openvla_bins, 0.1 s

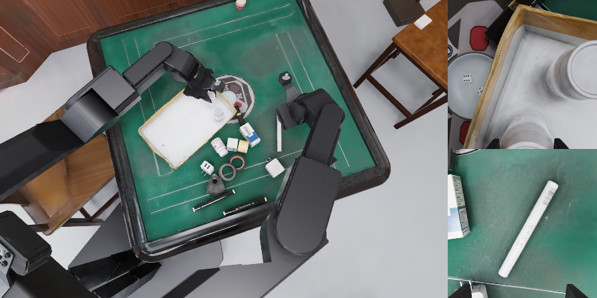R 188 -98 793, -10 2 99, 90 -42 10, 51. L -44 -178 919, 44 37 82, -45 88 -15, 30. Camera 926, -1 -26 -97

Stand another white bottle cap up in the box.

128 128 128 128 128 128 131 128 129 128 127 129 128 117
